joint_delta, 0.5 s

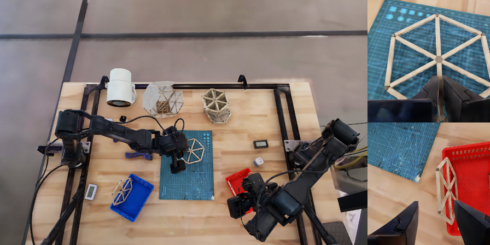R joints 46 97 79 -68 26 116, -172 -184 154, 28 36 -89, 34 -90 -26, 34. L joints 1 110 57 0 -7 -9, 31 14 36, 14 -60 -79, -98 -22 0, 4. Camera -305 15 1054, 42 0 -91, -1 -100 0

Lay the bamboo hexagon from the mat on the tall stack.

R500500500500500500501 L504439623312469463496
